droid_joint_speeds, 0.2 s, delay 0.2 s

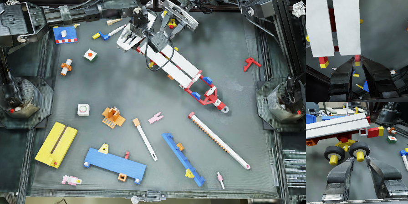R joints -54 48 -14 -109 -95 46, 246 -34 86, -76 61 -23, 60 79 13, 24. L joints 22 18 -7 0 79 57, 169 69 135, -1 3 -100, -81 58 2, 10. Camera -362 5 993, 35 0 -93, 1 -100 0

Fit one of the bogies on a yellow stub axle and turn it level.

[-0.04, 0.00, -0.03, -0.03, -0.05, 0.01, 0.60, 0.00, 0.00, 0.00, 0.00, 0.00, 0.00, 1.00]
